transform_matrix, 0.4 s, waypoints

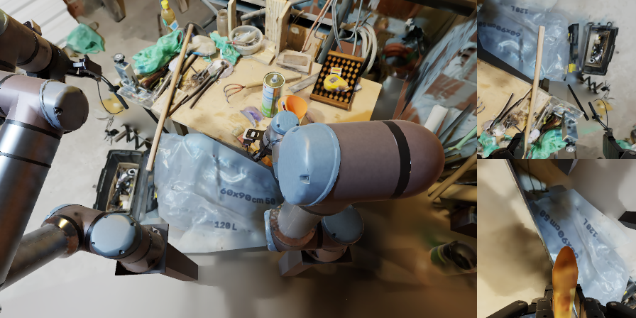R 329 -128 21, 20 16 -97, -61 79 1, 26. L 372 371 426, 47 1 -88, 0 100 1, 87. Camera -177 -30 962, 47 -1 -89, -5 -100 -2
right matrix: -0.768 -0.609 0.198 0.329 -0.588 0.793 0.161 -0.128 -0.255 0.007 -0.967 0.021; gripper: 0.026
left matrix: -0.884 -0.005 0.467 0.372 -0.001 1.000 0.008 0.371 -0.467 0.006 -0.884 0.426; gripper: 0.087

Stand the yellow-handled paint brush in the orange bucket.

right matrix: -0.798 -0.580 0.165 0.339 -0.555 0.813 0.178 -0.127 -0.237 0.050 -0.970 0.154; gripper: 0.000
left gripper: 0.088
